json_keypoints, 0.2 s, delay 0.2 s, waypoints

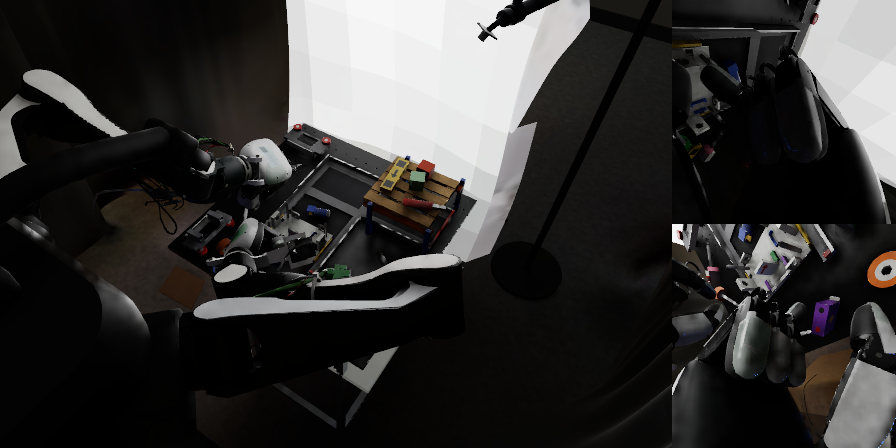R 262 -43 75, 15 -17 -98, -61 -79 4, 50, tips 36 107 71, 37 33 78, 23 74 6, 39 72 -7, 54 70 -19. L 380 93 96, -3 -23 -97, 98 -19 2, 9, tips 37 -91 71, 35 -56 73, 19 -74 13, 34 -73 -1, 49 -73 -14. Camera -164 -429 899, 55 34 -77, 53 -85 0
{"right": {"points": [244.2, -23.2, 191.9, 283.1, -15.3, 73.3, 240.2, -70.8, 76.3], "thumb": [35.6, 107.4, 71.4], "index": [37.1, 33.3, 77.9], "middle": [23.1, 74.3, 5.8], "ring": [38.8, 72.4, -6.8], "little": [54.2, 70.5, -19.4]}, "left": {"points": [383.6, 121.2, 212.7, 394.4, 90.4, 96.3, 366.0, 95.8, 95.8], "thumb": [36.5, -91.3, 71.0], "index": [35.1, -56.0, 73.0], "middle": [19.3, -73.6, 13.4], "ring": [34.0, -73.2, -0.6], "little": [48.5, -72.9, -14.4]}}

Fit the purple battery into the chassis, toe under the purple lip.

{"right": {"points": [232.5, -10.3, 185.8, 276.6, -6.6, 69.5, 231.6, -55.5, 69.8], "thumb": [35.5, 107.9, 71.5], "index": [37.0, 32.8, 78.0]}, "left": {"points": [383.0, 121.3, 212.3, 396.3, 89.6, 96.0, 362.1, 96.2, 95.5], "thumb": [36.6, -89.9, 70.5], "index": [35.0, -57.3, 72.5]}}
